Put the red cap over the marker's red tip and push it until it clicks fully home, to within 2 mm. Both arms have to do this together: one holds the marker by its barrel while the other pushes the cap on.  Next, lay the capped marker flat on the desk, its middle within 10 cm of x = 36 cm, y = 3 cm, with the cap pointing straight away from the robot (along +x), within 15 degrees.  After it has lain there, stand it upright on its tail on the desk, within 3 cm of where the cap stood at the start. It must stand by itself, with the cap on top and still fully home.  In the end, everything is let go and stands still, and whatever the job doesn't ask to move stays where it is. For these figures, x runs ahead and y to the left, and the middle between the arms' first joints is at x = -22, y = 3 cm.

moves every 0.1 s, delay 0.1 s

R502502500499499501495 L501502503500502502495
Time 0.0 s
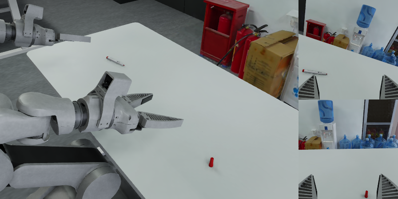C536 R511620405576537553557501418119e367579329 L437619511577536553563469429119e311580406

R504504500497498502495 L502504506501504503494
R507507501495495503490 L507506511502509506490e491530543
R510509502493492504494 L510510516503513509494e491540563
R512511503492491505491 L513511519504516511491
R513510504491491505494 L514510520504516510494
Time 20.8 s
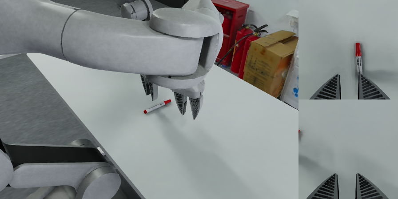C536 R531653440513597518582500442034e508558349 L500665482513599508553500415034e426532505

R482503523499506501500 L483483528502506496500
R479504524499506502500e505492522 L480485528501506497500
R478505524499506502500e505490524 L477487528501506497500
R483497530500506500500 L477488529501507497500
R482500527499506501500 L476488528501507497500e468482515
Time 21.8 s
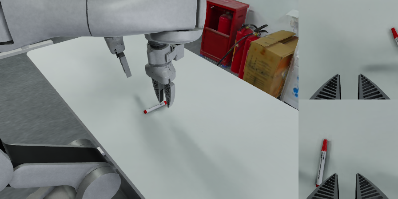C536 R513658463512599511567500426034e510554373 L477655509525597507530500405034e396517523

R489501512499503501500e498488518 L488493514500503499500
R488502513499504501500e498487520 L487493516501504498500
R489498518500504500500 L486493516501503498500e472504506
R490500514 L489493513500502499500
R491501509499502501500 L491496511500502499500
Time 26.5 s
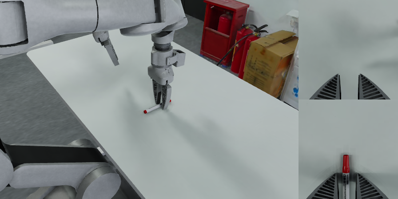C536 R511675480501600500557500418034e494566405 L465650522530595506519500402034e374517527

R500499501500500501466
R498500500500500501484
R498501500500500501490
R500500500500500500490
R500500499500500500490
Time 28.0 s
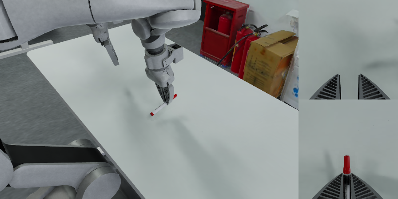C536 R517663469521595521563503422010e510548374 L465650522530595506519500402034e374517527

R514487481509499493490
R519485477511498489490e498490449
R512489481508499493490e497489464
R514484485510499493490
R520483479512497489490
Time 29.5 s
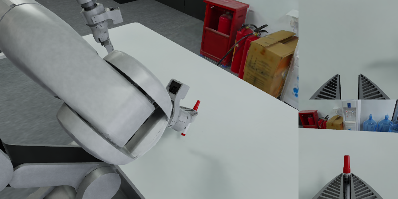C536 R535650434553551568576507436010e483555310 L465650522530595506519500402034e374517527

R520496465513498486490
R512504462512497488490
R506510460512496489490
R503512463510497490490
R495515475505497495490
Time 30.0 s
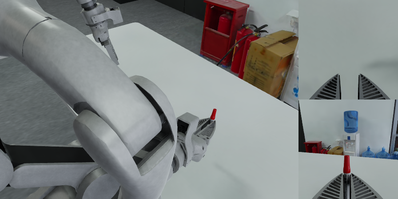C536 R546645418559518579580503440010e484562312 L465650522530595506519500402034e374517527

R496514480504497496490
R503507482506498494490e477536493
R501513478505499495490
R495522473e467528483
R492527474499500500490e472523487
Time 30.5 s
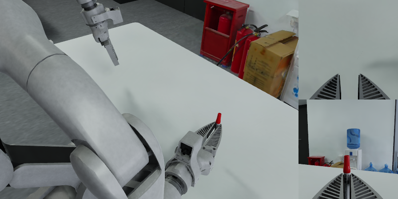C536 R549643412557501582582501443010e479577313 L465650522530595506519500402034e374517527

R492528480
R492523488499499501490
R498513493
R497513493500500500490
R499510496e489512500
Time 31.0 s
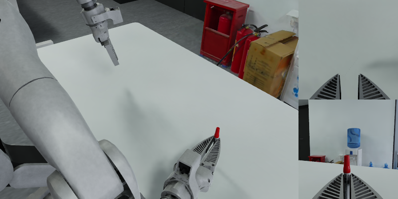C536 R548650407556500583583500444010e471586311 L465650522530595506519500402034e374517527

R497513496
R498513497
R501507499
R501503499
R502502499e494502497
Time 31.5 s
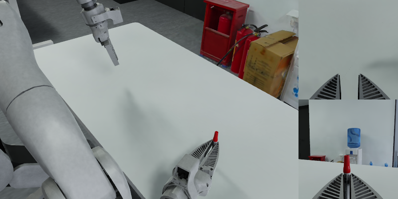C536 R547654406556500583583500444010e468589311 L465650522530595506519500402034e374517527

R502501499e494502497
R495508498
R497505499
R503499500
R502499500
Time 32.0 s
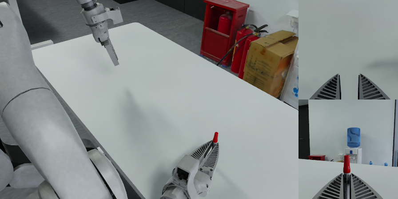C536 R547654406556500583583500444010e467590311 L465650522530595506519500402034e374517527

hold
hold
hold
R499503500
R499505500
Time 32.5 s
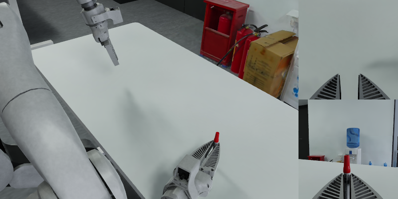C536 R547654406556500583583500444010e466590311 L465650522530595506519500402034e374517527

R501504500
R502502499
R502502499e490506498
R502501499e491505497
R493510496
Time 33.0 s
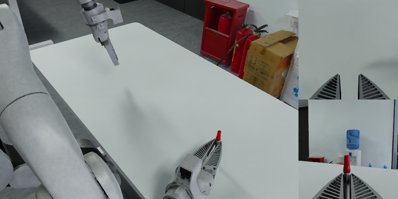C536 R549654406556499583583500444010e465592312 L465650522530595506519500402034e374517527

R497504499
hold
hold
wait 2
R500501500500500500535
R500501500500500500535
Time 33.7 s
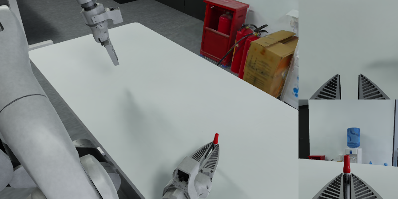C536 R547656406556500583583500444014e464593311 L465650522530595506519500402034e374517527

R500500499500501500528
R501499499500501500507
hold
hold
hold
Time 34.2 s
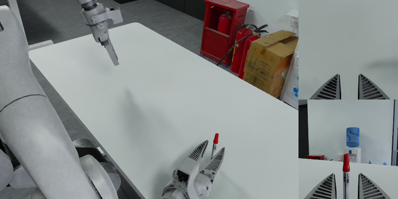C536 R548656405557500582582500443043e464593311 L465650522530595506519500402034e374517527

hold
R498499498
R496499495
R491496487499500501500
R488494482
R486488477496500502500e495470475
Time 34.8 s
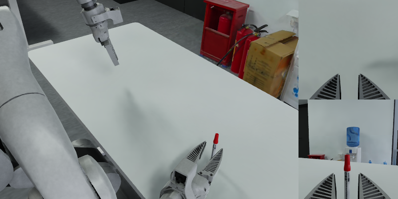C536 R545655403556501583583500444043e464589308 L465650522530595506519500402034e374517527

R484484476494500504500e498455470
R483493476492500506500
R489493483494500504500
R497494492497500501500
R499499497
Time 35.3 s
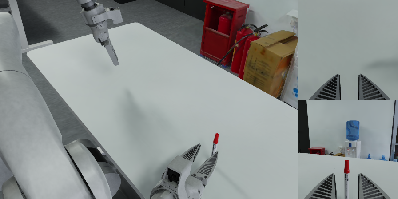C536 R539649394556510582582500443043e464574299 L465650522530595506519500402034e374517527

hold
hold
hold
hold
hold
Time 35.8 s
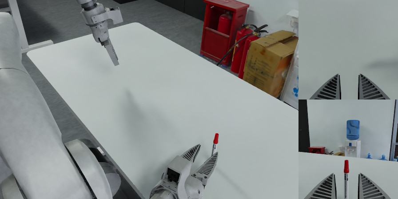C536 R539649394556511582583500444043e464572299 L465650522530595506519500402034e374517527

hold
hold
hold
hold
hold
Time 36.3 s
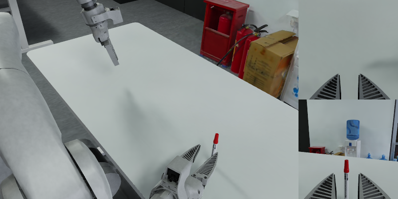C536 R539649394556511582583500444043e464572299 L465650522530595506519500402034e374517527

hold
hold
hold
hold
hold
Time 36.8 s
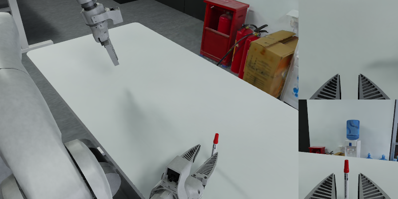C536 R539649394556511582583500444043e464572299 L465650522530595506519500402034e374517527

done
